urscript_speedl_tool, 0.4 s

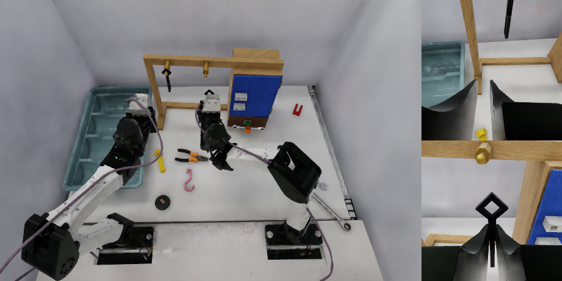R 4 661 583, -1 -20 98, 100 -3 0, 9. L -201 656 528, 7 6 100, 100 0 -7, 17. Camera 942, 1 85 53, 100 -1 0

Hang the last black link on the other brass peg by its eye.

speedl(in_tool([0.006, -0.026, 0.025, -0.01, 0.10, -0.03]), a=5) # right
rq_move(255) # right
speedl(in_tool([0.000, 0.000, 0.000, 0.00, 0.00, 0.00]), a=5) # left
rq_move(207) # left
